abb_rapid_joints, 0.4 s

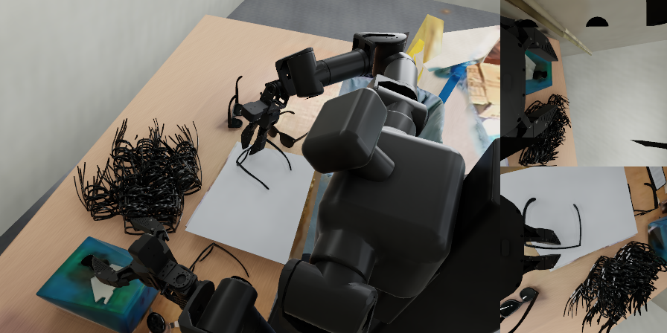R joints -13 -80 19 -138 -31 63 44, 386 -278 97, 23 25 -94, 94 -32 14, 26. L joints 6 9 15 -157 12 70 -10, 483 245 260, 96 -11 -25, -12 -99 -2, 108. Camera 27 476 1008, 27 -58 -77, -90 -43 1
T_ROB_R: MoveAbsJ [-13.3,-79.9,18.5,-138.5,-30.9,62.8,43.7], vmax, fine, tool0;
T_ROB_R: g_MoveTo 26.3;
T_ROB_L: MoveAbsJ [5.8,8.8,14.6,-156.9,12.2,70.3,-9.8], vmax, fine, tool0;
T_ROB_L: g_MoveTo 107.8;

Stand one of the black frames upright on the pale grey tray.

T_ROB_R: MoveAbsJ [-14.0,-78.8,20.1,-138.1,-29.5,63.2,44.4], vmax, fine, tool0;
T_ROB_R: g_MoveTo 24.9;
